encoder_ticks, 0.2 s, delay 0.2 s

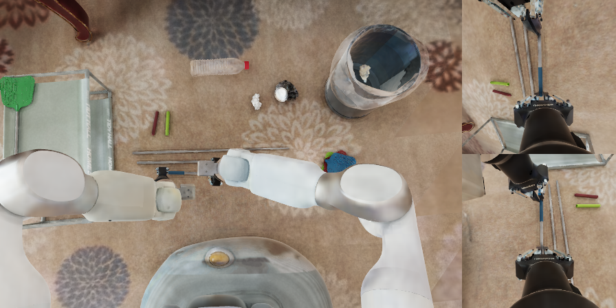R joints -1 75 -86 66 48 -24 -14, 388 35 31, 3 33 -94, 100 -6 1, 6. L joints -17 -78 125 -84 -77 31 -24, 396 197 38, 32 21 -92, -95 8 -31, 12. Camera 309 -32 1063, 14 -2 -99, -4 -100 1
2041,2899,1064,2800,2590,1781,1885,6,1854,1158,3474,1094,1172,2398,1770,12

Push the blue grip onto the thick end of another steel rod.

2040,2919,1075,2794,2593,1780,1884,0,1858,1128,3461,1100,1151,2400,1772,0
